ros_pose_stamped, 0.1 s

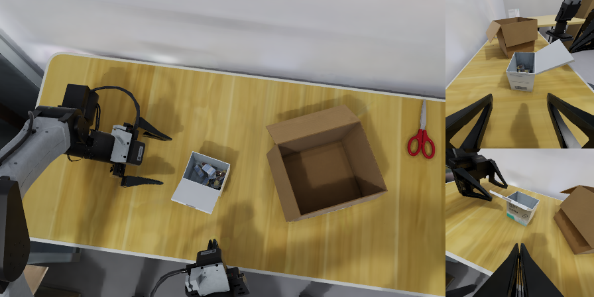R 181 12 77, 90 11 -43, 20 -96 17, 5. L 352 119 69, -13 -92 -37, -99 16 -6, 87. Camera 166 -7 862, 25 0 -97, 0 -100 0
right_pose: {position: {x: 0.1808, y: 0.0125, z: 0.0772}, orientation: {x: 0.835, y: 0.131, z: 0.534, w: 0.015}}
right_gripper: {position: 0.0048}
left_pose: {position: {x: 0.3516, y: 0.1190, z: 0.0689}, orientation: {x: 0.523, y: -0.641, z: 0.381, w: 0.413}}
left_gripper: {position: 0.0873}

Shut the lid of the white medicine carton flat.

right_pose: {position: {x: 0.1865, y: 0.0437, z: 0.0870}, orientation: {x: 0.816, y: 0.078, z: 0.571, w: -0.045}}
right_gripper: {position: 0.0046}
left_pose: {position: {x: 0.3472, y: 0.1086, z: 0.0769}, orientation: {x: 0.518, y: -0.611, z: 0.376, w: 0.466}}
left_gripper: {position: 0.0902}
